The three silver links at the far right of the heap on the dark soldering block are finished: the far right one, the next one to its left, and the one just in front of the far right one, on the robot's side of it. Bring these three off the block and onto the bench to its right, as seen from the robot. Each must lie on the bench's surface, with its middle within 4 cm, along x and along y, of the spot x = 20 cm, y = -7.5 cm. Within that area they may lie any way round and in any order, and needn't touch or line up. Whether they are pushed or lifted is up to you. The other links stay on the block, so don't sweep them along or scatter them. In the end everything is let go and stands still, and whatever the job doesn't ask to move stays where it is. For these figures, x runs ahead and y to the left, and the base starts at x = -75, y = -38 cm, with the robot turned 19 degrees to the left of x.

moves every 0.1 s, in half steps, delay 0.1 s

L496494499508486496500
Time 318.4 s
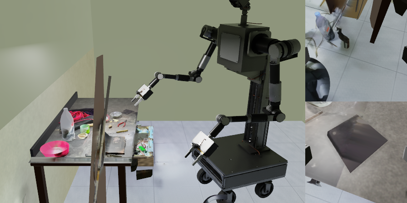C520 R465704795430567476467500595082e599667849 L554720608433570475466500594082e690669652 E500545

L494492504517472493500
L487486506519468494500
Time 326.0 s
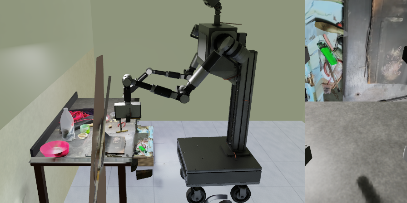C520 R439704849426567496495500600082e583667863 L466691647500600500400500494082e549643662 E500545

B519496483
B520496483
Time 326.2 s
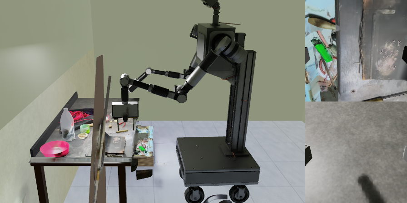C520 R438704853426567497496500600082e582667864 L462691650500600500400500495082e545643664 E500545

B520495483
B520495483
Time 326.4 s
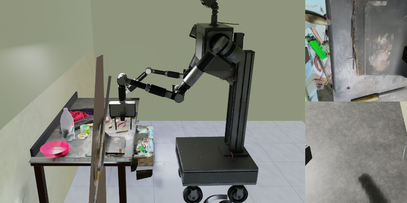C520 R437704856426567499498500600082e582667865 L458691653500600500400500497082e541643665 E500545

B520495483
B515497487
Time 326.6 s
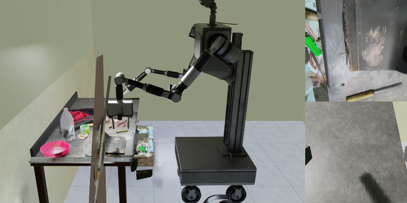C520 R436704859426567500500500600082e581667866 L453691656500600500400500498082e537643667 E500545

B510498492
B505499495
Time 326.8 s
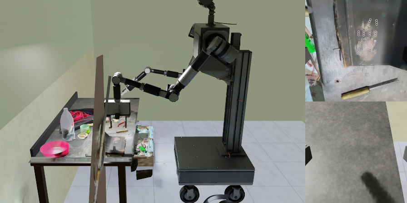C520 R436704862426567501501500600082e580667867 L450691658500600500400500499082e534643668 E500545

hold
hold
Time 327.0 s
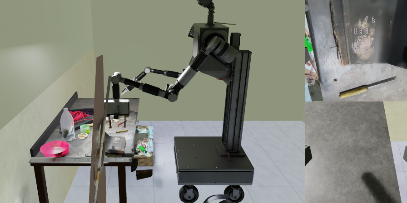C520 R436704862426567501501500600082e580667867 L450691658500600500400500500082e533643668 E500545

hold
hold
